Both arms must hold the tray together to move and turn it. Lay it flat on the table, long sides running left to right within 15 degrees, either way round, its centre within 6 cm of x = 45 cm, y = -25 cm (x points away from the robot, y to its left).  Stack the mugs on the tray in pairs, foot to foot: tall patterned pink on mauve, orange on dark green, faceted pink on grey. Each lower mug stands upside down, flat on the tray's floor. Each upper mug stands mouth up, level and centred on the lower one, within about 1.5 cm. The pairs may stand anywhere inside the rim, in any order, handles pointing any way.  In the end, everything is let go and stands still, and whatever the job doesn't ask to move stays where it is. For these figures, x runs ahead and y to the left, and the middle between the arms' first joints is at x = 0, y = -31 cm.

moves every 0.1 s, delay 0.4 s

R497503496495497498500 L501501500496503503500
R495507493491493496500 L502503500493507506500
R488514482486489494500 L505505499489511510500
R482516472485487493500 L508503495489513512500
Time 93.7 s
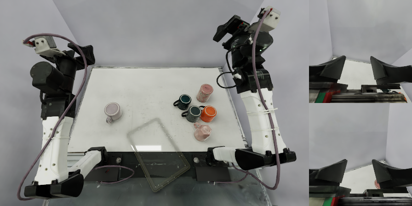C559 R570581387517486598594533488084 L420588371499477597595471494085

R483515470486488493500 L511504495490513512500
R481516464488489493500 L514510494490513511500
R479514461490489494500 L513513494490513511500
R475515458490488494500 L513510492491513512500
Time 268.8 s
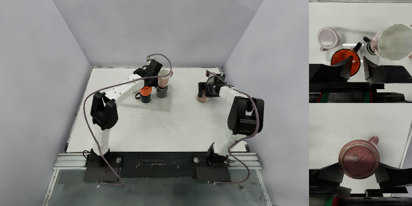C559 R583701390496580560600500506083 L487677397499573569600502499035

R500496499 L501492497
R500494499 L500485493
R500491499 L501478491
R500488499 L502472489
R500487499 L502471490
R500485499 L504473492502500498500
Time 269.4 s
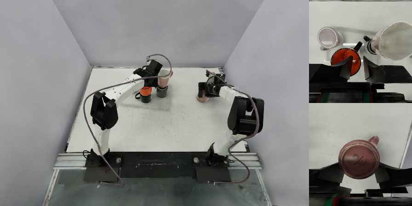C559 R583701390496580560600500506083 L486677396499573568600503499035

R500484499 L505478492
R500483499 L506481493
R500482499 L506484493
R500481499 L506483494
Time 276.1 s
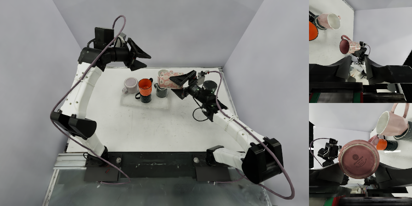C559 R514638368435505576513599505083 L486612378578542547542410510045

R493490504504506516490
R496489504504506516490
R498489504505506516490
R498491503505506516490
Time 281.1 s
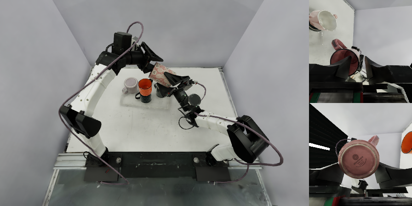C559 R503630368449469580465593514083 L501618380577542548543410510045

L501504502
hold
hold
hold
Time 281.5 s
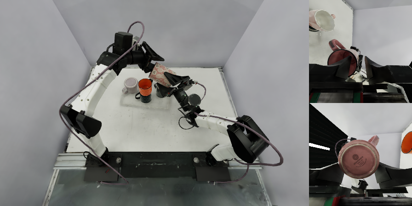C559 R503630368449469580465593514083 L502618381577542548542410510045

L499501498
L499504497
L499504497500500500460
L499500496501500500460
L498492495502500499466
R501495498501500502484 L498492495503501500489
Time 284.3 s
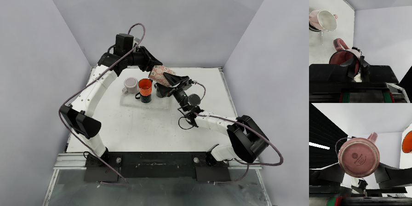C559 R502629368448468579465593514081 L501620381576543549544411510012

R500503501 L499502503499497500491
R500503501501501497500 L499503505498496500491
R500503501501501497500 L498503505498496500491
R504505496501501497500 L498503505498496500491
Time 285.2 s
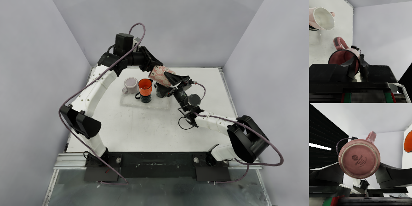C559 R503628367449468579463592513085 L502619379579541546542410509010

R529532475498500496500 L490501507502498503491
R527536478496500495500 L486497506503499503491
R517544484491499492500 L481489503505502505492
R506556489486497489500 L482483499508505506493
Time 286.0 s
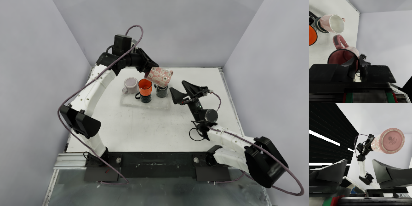C559 R521621349456450575455584530085 L495624382571550551551415512008

R484565515480497485500 L475503499508508513493
R484564515480497485500 L476507500507508513493
R485559514481497487500 L476508502509509514493
R488546512485498489500 L482503502508508511493
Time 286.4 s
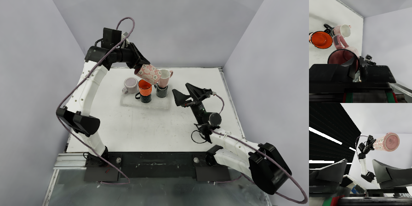C559 R523620347456448574454583531085 L482620384564553555564423501008

R492531509489499492500 L479506506510508512493
R496518506493499495500 L476508509510508514493
R498510504496500497500 L483506508509508511493
R500505502 L482514510509509513493
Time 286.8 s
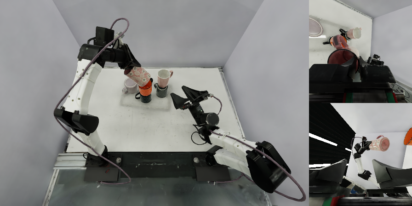C559 R520632349450461578461590520085 L472625384556561556576435495008

L483521513509509515493
R502498501 L490520511507509513493
R502497500 L490520516510508514493
R502496500 L491518520513509515493
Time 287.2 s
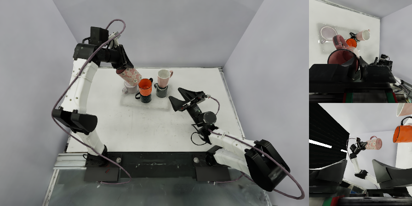C559 R518637350448468579465593514085 L462629387549565559584447489008

R502496500 L495515519512508512493
R501496500 L497516518513508513493
R501497500 L499515520515508514493
R501497500 L502509519514507511493
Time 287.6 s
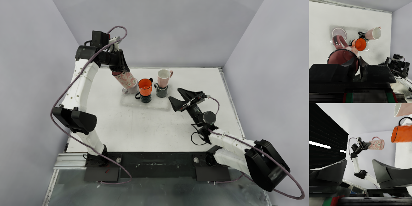C559 R518638350448469579465593513085 L456640389540572557591462483008

R501497499 L504509517514507511493
R500497499 L509503516515508509493
R500497499 L512504515515508508493
L512502512513507507493
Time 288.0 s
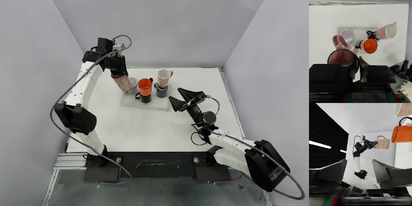C559 R518637350448469579465593513085 L451653392531576557595478478008

L511495512513506505493
L510488512513505504493
L511485511513505503493
L511483509512505502493
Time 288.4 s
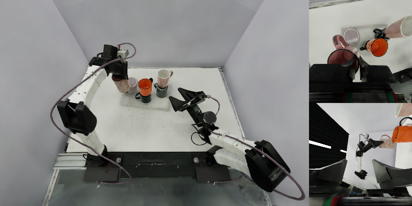C559 R518637350448469579465593514085 L451662394526578557596488473008

L512484507511505501493
L512484506510504500493
L512485506510504500493
L512485506510504501493
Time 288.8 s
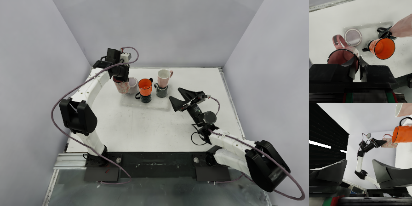C559 R519637350448469579465593514085 L451666396523577559595495471008

L512483506510504500493
L512480506510504499493
L512477506510503498493
L511476506510503498493
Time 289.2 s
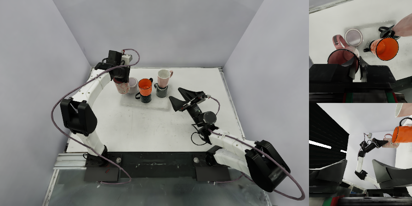C559 R519637350448468579465593514085 L451669396521577560595497470008

L511476506509503498493
L512476506509503498493
L511479505508503498493
L508483505506502499493
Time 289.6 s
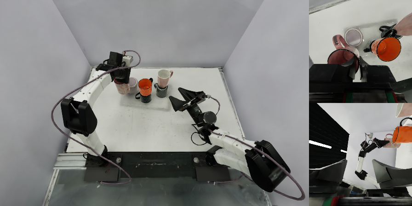C559 R519637350448468579465592514085 L451670396521577560595499469008

L504489505504501499493
L501495504
L500497503
L500498503
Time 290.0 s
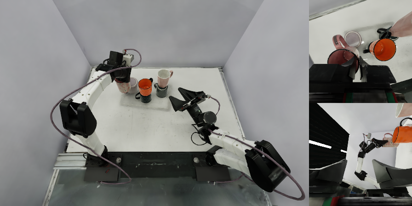C559 R519637350448468579465592514085 L453665396523573564594499467008

L500498503
L500498503
hold
L499503501
L499505500
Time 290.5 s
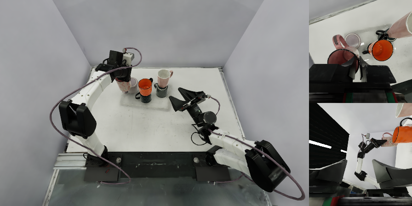C559 R519637350448468579465592514085 L454664397524572565594500466008

L499506499
L500506499
L502506506
L504506512497500500493
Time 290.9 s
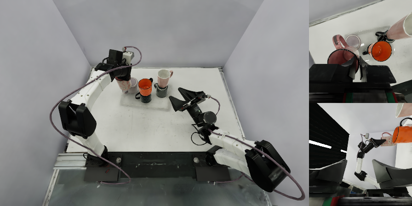C559 R519637350448468579465592514085 L454662397524571566594500466008

L508506523496500501493
L511507529494500501493
L508509519494500501493
L507512514492500502493
L505513508490500502493
L507511510491500502493
L506511507492500501493
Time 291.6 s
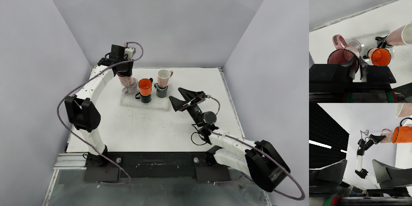C559 R519637350448468579465592514085 L457661408524570567594500466008

L504516500491500502493
L503517497490500502493
L504516498491500501493
L505516499492500501493
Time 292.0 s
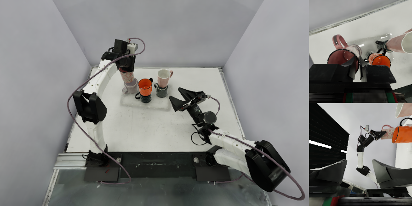C559 R519637350448468579465593514085 L458661414524572565594500466008

L504516496492500501493
L503517494493500501493
L503518493494500501493
L503517492494500500493
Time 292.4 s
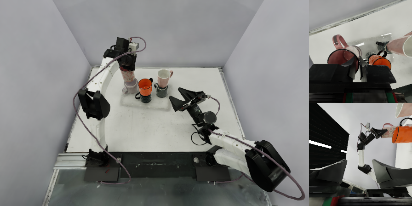C559 R519637350448468579465593514085 L459663416523575562594499466008

L503517492494500500493
L503516492494500500493
L503516492494500500493
L503516492494500500493
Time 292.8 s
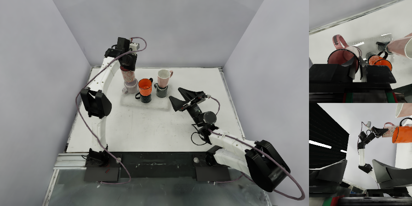C559 R519637350448468579465593514085 L459664417523576561594499466008

L503515493495500500493
L503512494496500500493
L502507496
L501501498
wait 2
L499498500
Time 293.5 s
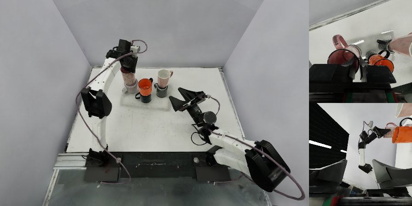C559 R519637350448468579465593514085 L460669415522579558594499466008

L499498500
L499498500
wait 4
L499500500
L499501501
L499502501
L499503501
L499504501
L499503502
L500499503502500500528
L500496504503500500528
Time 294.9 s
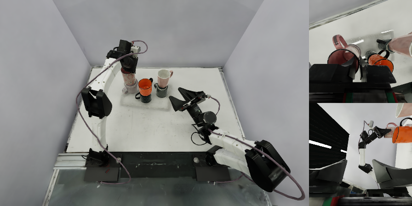C559 R519637350448468579465592514085 L460669415522579557594498466008

L500497503502500500525
L499500498
L498502495
L498502494
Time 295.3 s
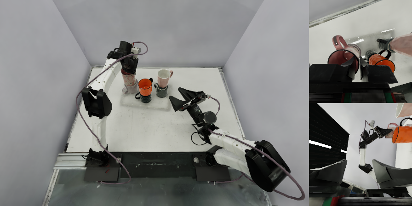C559 R519637350448468579465592514085 L460670416522578558594498466033

L498502494
L498502495
L498504495
L498506495497500501500
L498506496
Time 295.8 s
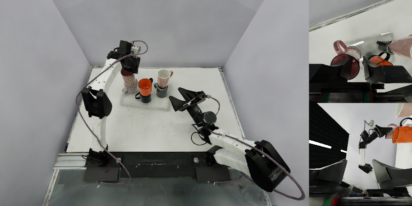C559 R519637350448468579465592514085 L460669417522577560594499466034

L499505497
L499503499
L500502500
hold
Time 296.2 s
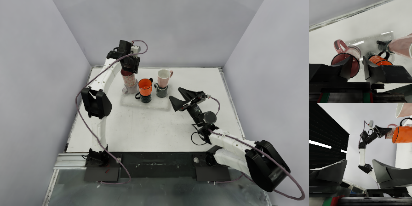C559 R519637350448468579465592514085 L460669416522578559594499466034

hold
hold
L499496498
L498492496
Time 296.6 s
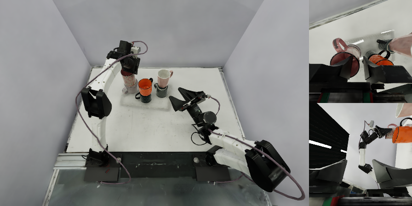C559 R519637350448468579465592514085 L460670415522579558594498466034

L497483492
L496474488
L494462485
L494452484504500499500
L489447479504500499505
L485450473503500499505
L487460470502500499514
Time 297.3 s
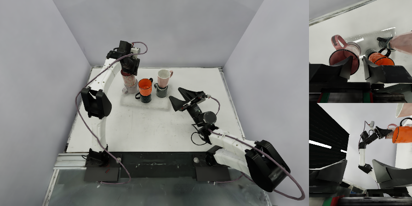C559 R519637350448468579465592514085 L459668412521581555594498466034

L491468471501500500512
L495483481500500500508
L498496490
L499507497497500500500
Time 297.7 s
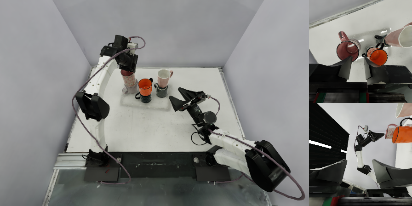C559 R519637350448468579465592514085 L457654405522578558594499466042

L499510499497500500500
L500509500
L500506501
L501502501
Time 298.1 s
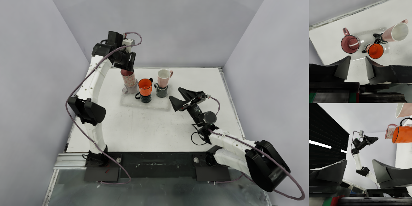C559 R519637350448468579465592514085 L455647401522577560594499466050

L501502502
L501501502
L501501501
L501501502
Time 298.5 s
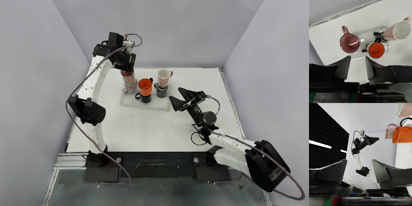C559 R519637350448468579465592514085 L455649400522578558594499466050

L500501502
L500501502
L500501502
L500501502
L500501502
L500501502
L500501502
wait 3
L499498500
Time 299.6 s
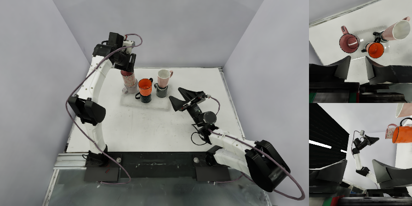C559 R519637350448468579465592514085 L455650400523578558594498466050

L500498500
hold
hold
hold
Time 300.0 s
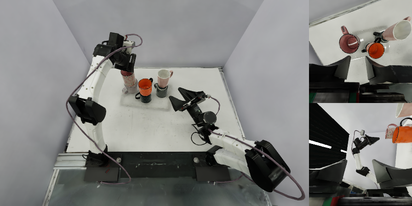C559 R519637350448468579465592514085 L455650400522578558594498466050

done
